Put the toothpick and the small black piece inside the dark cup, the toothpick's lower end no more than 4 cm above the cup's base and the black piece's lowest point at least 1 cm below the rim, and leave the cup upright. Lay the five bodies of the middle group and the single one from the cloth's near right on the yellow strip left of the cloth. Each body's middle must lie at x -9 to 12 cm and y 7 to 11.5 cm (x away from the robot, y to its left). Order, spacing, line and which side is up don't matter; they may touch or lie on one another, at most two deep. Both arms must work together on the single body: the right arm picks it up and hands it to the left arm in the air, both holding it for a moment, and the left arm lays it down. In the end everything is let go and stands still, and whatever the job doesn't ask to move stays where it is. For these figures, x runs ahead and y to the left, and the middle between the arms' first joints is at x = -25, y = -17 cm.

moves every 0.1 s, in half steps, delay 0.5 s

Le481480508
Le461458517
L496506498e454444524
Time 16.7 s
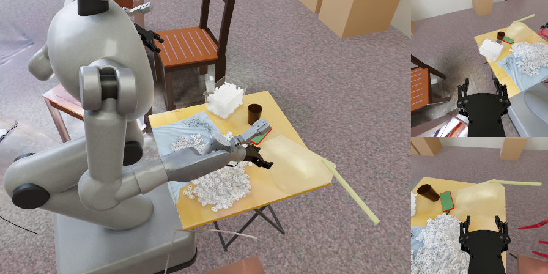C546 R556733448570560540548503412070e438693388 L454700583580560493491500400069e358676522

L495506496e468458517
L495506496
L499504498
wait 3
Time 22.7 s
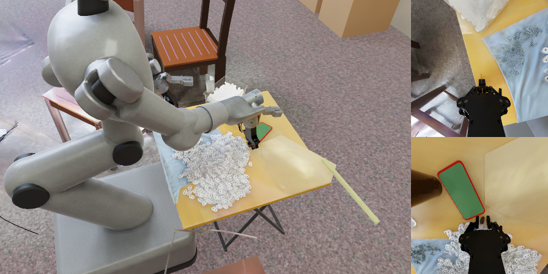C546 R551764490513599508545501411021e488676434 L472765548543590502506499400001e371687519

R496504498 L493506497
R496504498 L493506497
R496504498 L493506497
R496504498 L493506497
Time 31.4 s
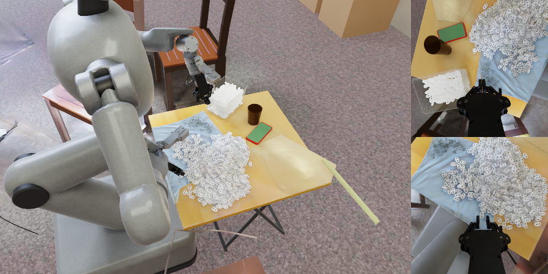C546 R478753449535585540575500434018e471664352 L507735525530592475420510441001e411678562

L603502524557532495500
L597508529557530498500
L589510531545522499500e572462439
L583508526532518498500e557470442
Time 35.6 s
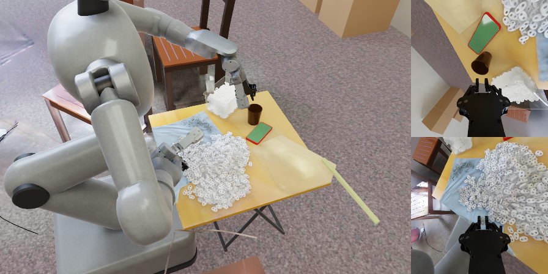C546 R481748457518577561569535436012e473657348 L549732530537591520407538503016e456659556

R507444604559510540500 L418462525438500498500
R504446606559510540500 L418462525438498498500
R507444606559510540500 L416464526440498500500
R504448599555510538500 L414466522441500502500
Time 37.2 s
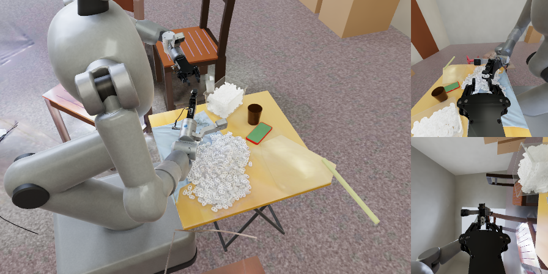C546 R493710514513477596495597524012e466688382 L490705525540511409408506461034e395659577

hold
hold
hold
L500504490
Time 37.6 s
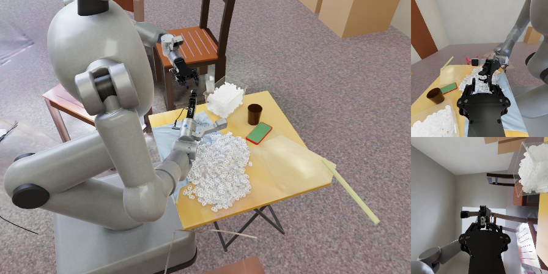C546 R492710514513477596495597524012e466688382 L489706521539511409408505461034e394659576

L501508480
L503508472
L508508468
L508506473
L509504474
L507502486
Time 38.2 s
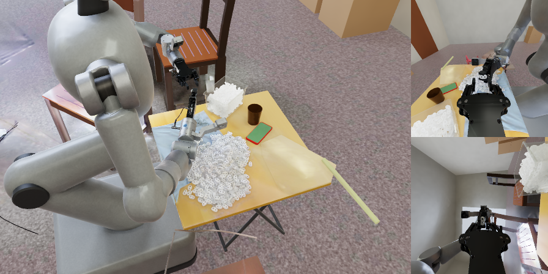C546 R492709515513476596495597525012e466688382 L489706521540511409408505461034e394659576

L503498493
L502498499499500498484
L503498498499500498484
L503500498500500500489
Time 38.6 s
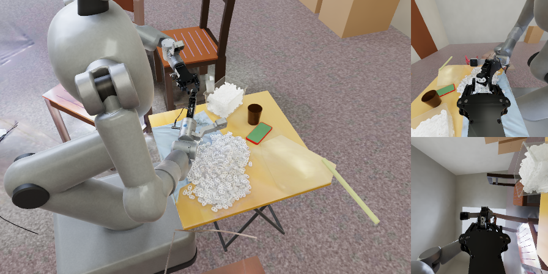C546 R492709515513476596495597525012e466689382 L490708515539511409408505461034e394661575

hold
hold
hold
hold
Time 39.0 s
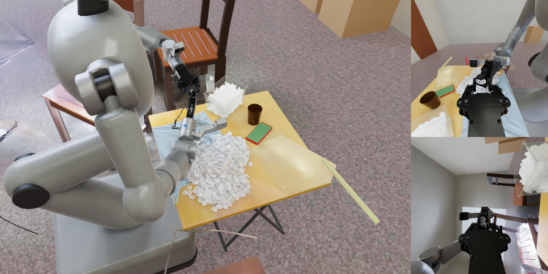C546 R492709515513476596495597525012e466689382 L491708514540511409408505461025e395662575

R500500500500500500511
R500500500500500500511
R500502500500500500509
L498496497
L499496496
L499496496
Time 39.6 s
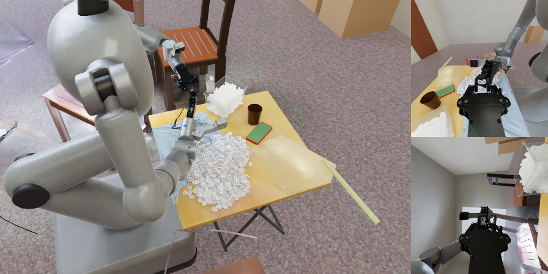C546 R492709514514476596495597525013e465689382 L491708514540511409408505461021e395662575

L498496497
R497508481 L490494517
R493512461 L481490537
R497514435495494486500 L483520564520498508500
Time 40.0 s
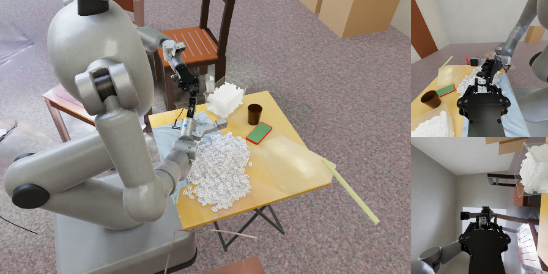C546 R493709514514476596495597525020e466688381 L491709514540511409408505460021e395662575

R499510421492488474500 L486546579537498516500
R514502418489484459500 L494558577551498521500
R519494424487478449500 L503566568557498524500
R528486428485476442500 L504566560557500524500
R532484430485478442500e539444454 L507566556557500524500
R532482430486478444500e531444457 L508566555559500523500
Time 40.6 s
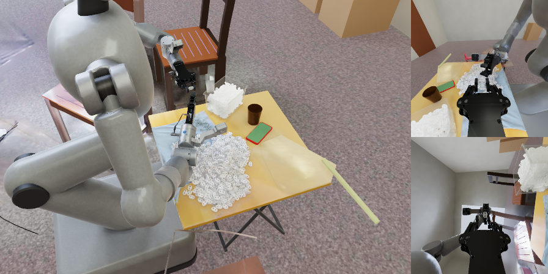C546 R491711506509476597500597524022e467685376 L487711521538519409407504462020e394658577

R535480430487478446500 L510564554558500521500
R535480430486478444500 L509566545556500522500
R535478430487476441500 L507570539556500525500e549542486
R535478430488476443500 L509572528555500523500e560550478
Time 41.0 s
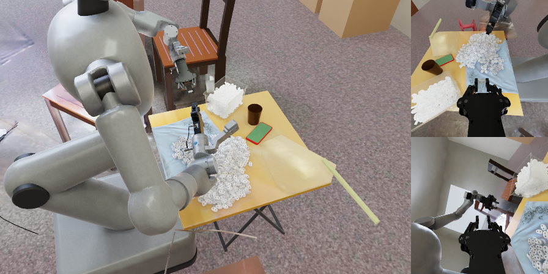C546 R494710490487487598532593517022e475675365 L487726533530559425407502464020e395652580

R536478432488478443500 L510576518553500522500
R534478433486478444500 L507572510531502513500
R534478433486478444500 L508568502508500504500
R529480444490482453500 L502556513
